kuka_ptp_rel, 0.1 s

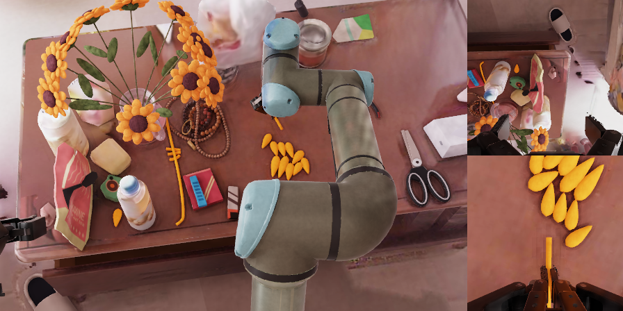R joints 79 -49 74 -116 -90 -27, 745 -233 42, 0 0 -100, -29 96 0, 5. L joints 71 -128 112 -103 -81 -14, 371 289 420, 49 1 -87, 3 100 2, 88. Camera -2 -27 1297, 45 -6 -89, -14 -99 0

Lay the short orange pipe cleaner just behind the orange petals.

R: PTP_REL {A1 0.00, A2 0.16, A3 0.08, A4 -0.22, A5 0.00, A6 0.00}
R: GRIP(0.0)
